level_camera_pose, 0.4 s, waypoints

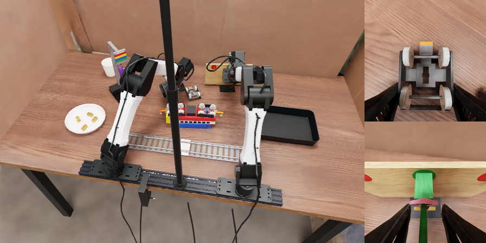R 243 818 1016, 2 65 76, 100 0 -3, 41. L -60 892 978, -21 87 45, 90 -1 44, 65. Camera 919, 0 75 66, 100 0 0
R561705504502565576600500497041 L485723494479587545590499544065

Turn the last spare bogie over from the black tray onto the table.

R560706505502565576600500497040 L486721494480586546590498544084
